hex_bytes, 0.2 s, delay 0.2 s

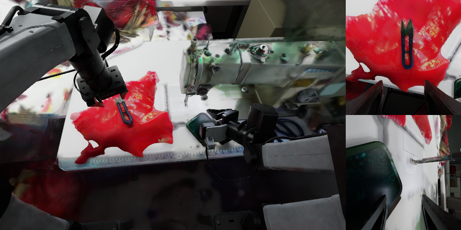R 147 527 285, -54 50 68, -6 -83 56, 46. L -161 418 283, 2 99 11, 90 -6 43, 58. Camera 564, 3 87 49, 100 -3 0

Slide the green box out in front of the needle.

7D87F67768717868DC82D800800800800800800693
